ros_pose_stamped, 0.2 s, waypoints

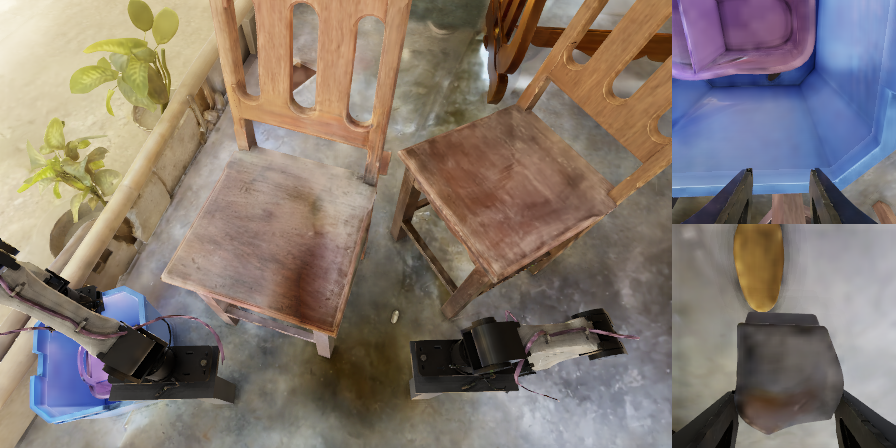R 11 -516 68, -10 5 -99, -58 -82 2, 49. L 153 569 354, 4 2 -100, 97 25 4, 29. Camera -134 -44 1367, 47 -1 -88, -2 -100 0
right_pose: {position: {x: 0.0111, y: -0.5157, z: 0.0684}, orientation: {x: -0.952, y: 0.302, z: 0.054, w: 0.009}}
right_gripper: {position: 0.0494}
left_pose: {position: {x: 0.1532, y: 0.5688, z: 0.3543}, orientation: {x: 0.614, y: 0.789, z: 0.021, w: 0.008}}
left_gripper: {position: 0.0290}

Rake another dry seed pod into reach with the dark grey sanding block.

right_pose: {position: {x: 0.0091, y: -0.4956, z: 0.0632}, orientation: {x: -0.951, y: 0.301, z: 0.060, w: 0.026}}
right_gripper: {position: 0.0447}
left_pose: {position: {x: 0.1533, y: 0.5687, z: 0.3544}, orientation: {x: 0.613, y: 0.790, z: 0.020, w: 0.009}}
left_gripper: {position: 0.0296}
